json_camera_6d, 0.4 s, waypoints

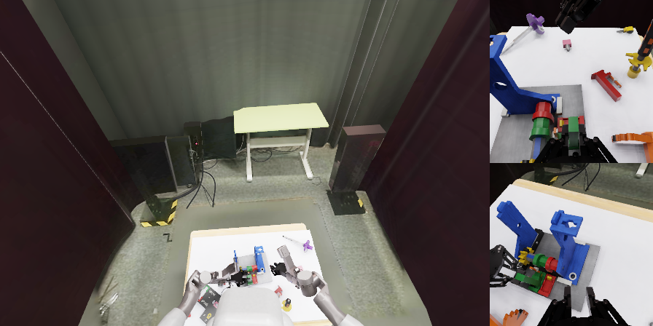R 154 550 1167, -45 13 88, 85 -24 47, 20. L 16 629 1203, 87 21 44, 17 70 -69, 13. Camera 1386, -3 -71 -71
{"right": {"position": [0.154, 0.550, 1.167], "rotation": [-0.277, -0.961, -0.001, 0.847, -0.245, 0.471], "gripper": 0.020}, "left": {"position": [0.016, 0.629, 1.203], "rotation": [0.453, -0.681, -0.575, 0.175, 0.700, -0.692], "gripper": 0.013}}

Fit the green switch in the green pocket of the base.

{"right": {"position": [0.154, 0.550, 1.167], "rotation": [-0.279, -0.960, -0.001, 0.847, -0.246, 0.471], "gripper": 0.020}, "left": {"position": [0.016, 0.627, 1.204], "rotation": [0.449, -0.694, -0.563, 0.170, 0.685, -0.708], "gripper": 0.000}}
